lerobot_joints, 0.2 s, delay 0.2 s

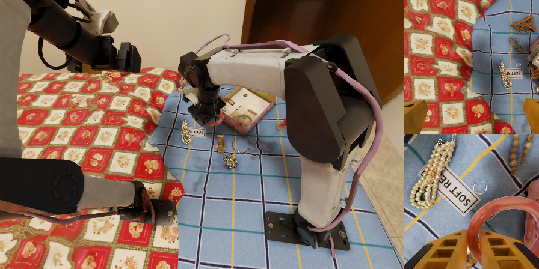R joints 45 114 90 -56 -1 -4, 293 64 87, 11 13 -99, 75 -66 0, 11. L joints 13 78 101 -86 7 10, 274 271 306, 46 -2 -89, 1 -100 3, 94. Camera -57 -5 562, 52 13 -84, 12 -99 -8
{"right_j1.pos": 44.9, "right_j2.pos": 114.4, "right_j3.pos": 89.7, "right_j4.pos": -55.9, "right_j5.pos": -0.7, "right_j6.pos": -4.0, "right_grip.pos": 12, "left_j1.pos": 12.8, "left_j2.pos": 78.3, "left_j3.pos": 101.0, "left_j4.pos": -86.0, "left_j5.pos": 7.0, "left_j6.pos": 10.2, "left_grip.pos": 100}

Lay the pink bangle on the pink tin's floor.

{"right_j1.pos": 28.3, "right_j2.pos": 113.7, "right_j3.pos": 97.5, "right_j4.pos": -65.1, "right_j5.pos": -0.1, "right_j6.pos": 1.5, "right_grip.pos": 0, "left_j1.pos": 12.8, "left_j2.pos": 78.3, "left_j3.pos": 101.0, "left_j4.pos": -86.0, "left_j5.pos": 7.0, "left_j6.pos": 10.2, "left_grip.pos": 100}
